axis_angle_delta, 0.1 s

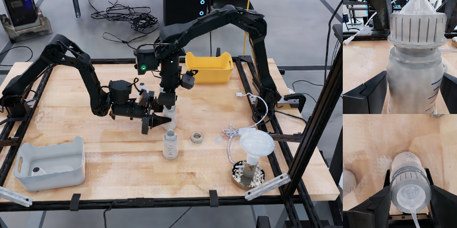R -57 -97 116, 0 -1 -100, -99 14 0, 38. L -57 -96 59, -11 -99 -10, -99 11 1, 46. Camera -873 -73 813, 74 -3 -68, -3 -100 1

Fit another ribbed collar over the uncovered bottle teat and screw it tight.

right position: 0.0 0.0 -0.4; rotation: 0.67 -0.67 -0.32 0.2; gripper: 0.0
left position: 0.0 0.0 0.0; gripper: 0.0
